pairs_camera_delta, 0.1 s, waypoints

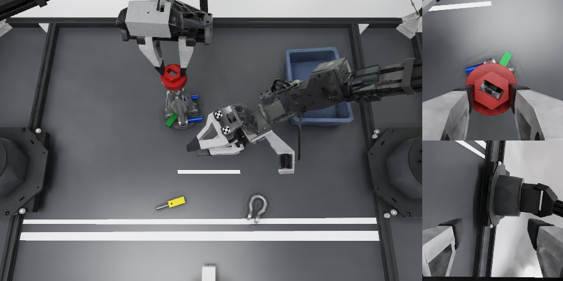R -26 18 570, -88 46 14, -24 -18 -95, 57. L -73 -133 560, -1 70 71, -100 -7 5, 30. Camera 704, -1 -29 -96

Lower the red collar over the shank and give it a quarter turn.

R: position x=+0 y=+0 z=+0 rotation rx=+0.0 ry=+0.0 rz=+0.1 grip=+1 | L: position x=-3 y=+2 z=-2 rotation rx=+0.1 ry=-0.3 rz=+0.2 grip=-30
